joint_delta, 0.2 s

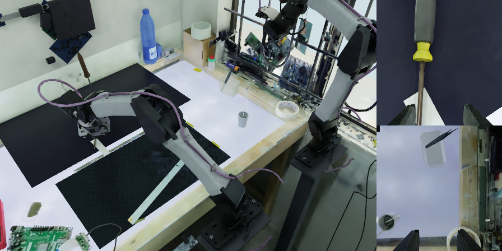R joints -10 82 97 -77 -5 -9, 314 -260 301, 47 0 -89, 0 -100 0, 27. L joints 20 139 116 -42 28 43, 558 335 67, 51 -31 -80, -50 -87 2, 33. Camera -308 659 870, 56 -49 -67, -66 -75 0

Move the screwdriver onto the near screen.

R500500500500500500501 L507517512523515502501
